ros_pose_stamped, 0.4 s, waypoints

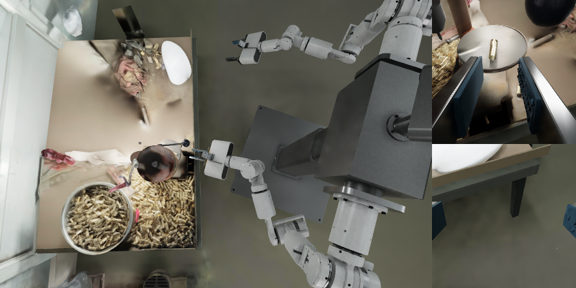R 526 -413 161, 76 1 -65, 0 -100 -2, 94. L 517 176 259, 87 7 -48, 8 -100 0, 27. Base. Camera 374 277 1466, 5 -15 -99, -94 -33 0
right_pose: {position: {x: 0.5257, y: -0.4134, z: 0.1605}, orientation: {x: -0.908, y: 0.006, z: -0.418, w: 0.009}}
right_gripper: {position: 0.0940}
left_pose: {position: {x: 0.5166, y: 0.1760, z: 0.2588}, orientation: {x: -0.860, y: -0.032, z: -0.509, w: 0.021}}
left_gripper: {position: 0.0269}
base: {forward: 0.0000, left: 0.0000, turn_left: 0.000}

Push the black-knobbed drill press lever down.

right_pose: {position: {x: 0.5255, y: -0.4136, z: 0.1602}, orientation: {x: -0.908, y: 0.006, z: -0.418, w: 0.009}}
left_pose: {position: {x: 0.5130, y: 0.1658, z: 0.2808}, orientation: {x: -0.869, y: -0.033, z: -0.493, w: 0.021}}
left_gripper: {position: 0.0278}
